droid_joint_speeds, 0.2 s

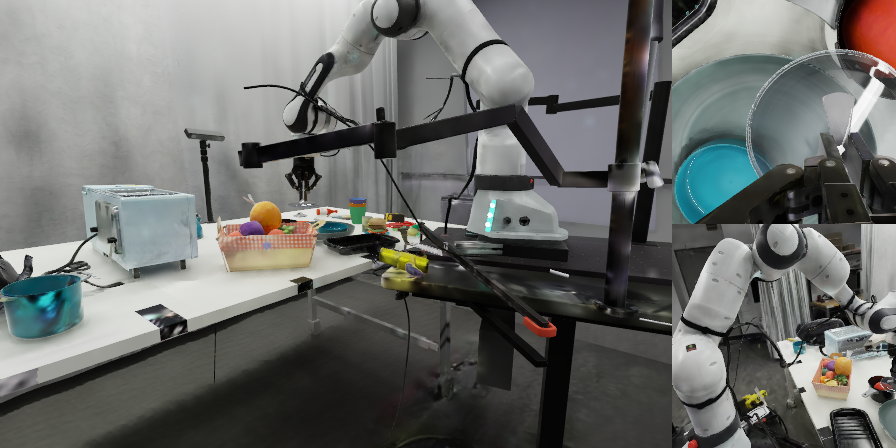R joints 4 36 -18 -104 17 140 50, 639 -137 157, 2 1 -100, 95 30 2, 12. Camera -40 1002 310, 43 -89 -19, -90 -43 0

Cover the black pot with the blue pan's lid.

[0.21, 0.12, 0.06, 0.34, -0.02, -0.26, 0.29, 0.99]
